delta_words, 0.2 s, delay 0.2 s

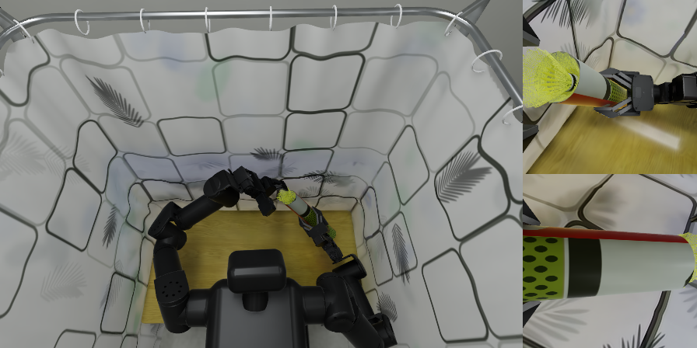R 193 1219 544, -50 -6 87, 77 -49 41, 66. L 61 1052 548, 61 78 15, -69 61 -38, 74. Camera 1436, -1 85 52, 100 1 0

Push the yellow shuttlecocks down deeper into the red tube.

R right 0 tipaway 0 close 42 L left 6 down 13 near 3 tipnear 13 cw 3 tipright 4 close 18
